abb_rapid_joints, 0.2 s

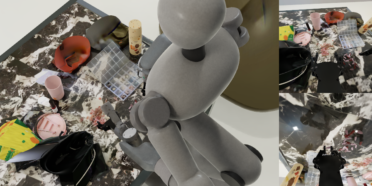R joints 55 25 -110 -96 -46 -15 62, 244 -58 33, 0 0 -100, -22 98 0, 21. L joints 60 13 -1 -128 -6 15 -4, 250 220 152, 79 -14 -60, -16 -99 1, 69. Camera -303 614 1665, 31 -35 -89, -75 -67 0
T_ROB_R: MoveAbsJ [55.4,24.9,-110.3,-95.7,-46.4,-14.5,61.9], vmax, fine, tool0;
T_ROB_R: g_MoveTo 21.2;
T_ROB_L: MoveAbsJ [59.6,12.7,-1.4,-127.7,-6.4,15.0,-4.0], vmax, fine, tool0;
T_ROB_L: g_MoveTo 69.4;

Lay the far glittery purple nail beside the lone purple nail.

T_ROB_R: MoveAbsJ [53.0,27.4,-110.4,-96.3,-47.4,-10.2,61.0], vmax, fine, tool0;
T_ROB_R: g_MoveTo 18.3;
